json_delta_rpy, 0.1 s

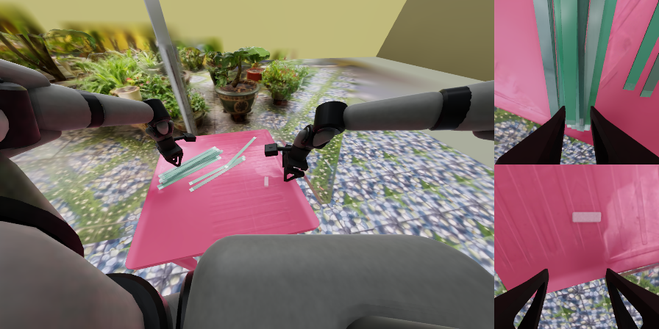R 406 -90 101, 2 18 -98, 99 -11 0, 67. L 486 363 69, 0 2 -100, -72 -69 -1, 30. Base. Camera 67 62 500, 69 -1 -73, 0 -100 1

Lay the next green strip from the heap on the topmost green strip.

{"right": {"position": {"x": -0.1, "y": -0.3, "z": 0.1}, "rotation": {"roll": -0.1, "pitch": 0.1, "yaw": -0.1}, "grip": 0.76}, "left": {"position": {"x": -3.5, "y": 7.8, "z": -2.8}, "rotation": {"roll": -0.2, "pitch": -0.1, "yaw": -0.3}, "grip": 0.34}}
